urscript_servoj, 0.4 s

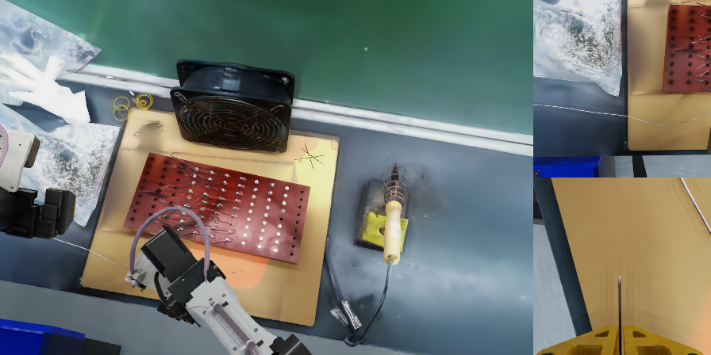R joints 52 107 65 -35 -9 -25, 211 80 30, 1 28 -96, 98 -21 -5, 1. L joints 13 78 97 -84 6 12, 276 276 307, 44 0 -90, -1 -100 -1, 94. Camera 95 -97 1102, 32 6 -95, 17 -99 0
servoj([0.9010, 1.8609, 1.1301, -0.6093, -0.1607, -0.4350]) # right
rq_move(253) # right
servoj([0.2194, 1.3546, 1.6984, -1.4662, 0.0971, 0.2102]) # left
rq_move(0) # left

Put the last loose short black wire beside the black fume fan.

servoj([0.8839, 1.8039, 1.1774, -0.6167, -0.1705, -0.4450]) # right
rq_move(255) # right
